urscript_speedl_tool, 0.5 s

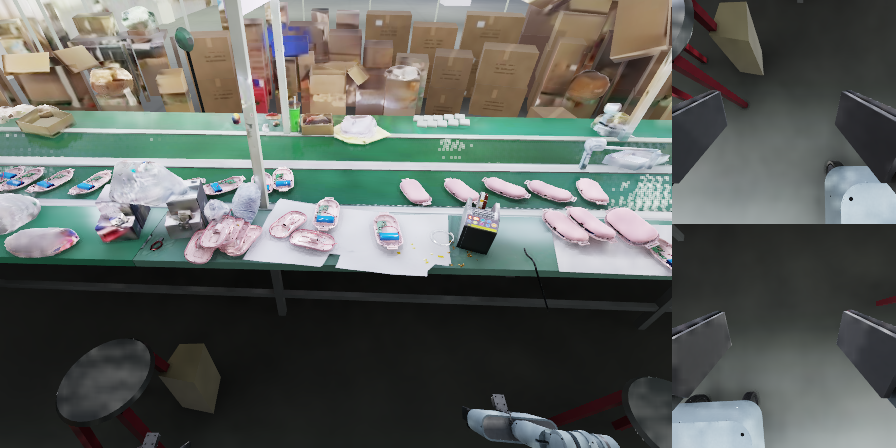R 387 913 315, -1 88 47, 100 4 -6, 88. L -412 935 244, -1 86 50, 100 1 -1, 88. Base. Camera 808, 0 65 76, 100 0 0

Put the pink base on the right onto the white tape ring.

speedl(in_tool([0.039, -0.083, -0.067, -0.05, -0.25, 0.68]), a=5) # right
rq_move(1) # right
speedl(in_tool([0.000, 0.000, 0.000, 0.00, 0.00, 0.00]), a=5) # left
rq_move(1) # left
set_base([0.000, 0.000, 0.000])
